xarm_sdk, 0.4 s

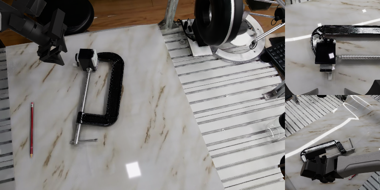R 391 265 72, 66 -20 -73, -30 -95 -1, 52. Camera 482 -291 819, 17 42 -89, 96 -25 7
arm.set_servo_cartesian([390.6, 265.1, 72.0, -179.1, -43.5, -18.3])
arm.set_gripper_position(600)

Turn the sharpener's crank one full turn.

arm.set_servo_cartesian([399.0, 264.6, 54.7, -179.6, -43.3, -18.0])
arm.set_gripper_position(597)
